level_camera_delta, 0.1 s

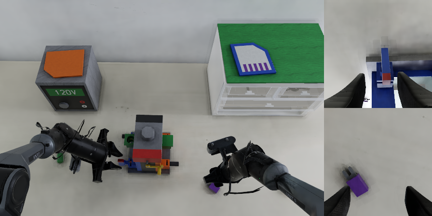R 197 799 227, -3 99 11, 95 -1 30, 60. L -142 805 275, 57 82 -1, 2 0 100, 36. Camera 865, 0 86 51, 100 0 0

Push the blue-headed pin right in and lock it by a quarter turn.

R500500500500500500501 L498498500500501501501
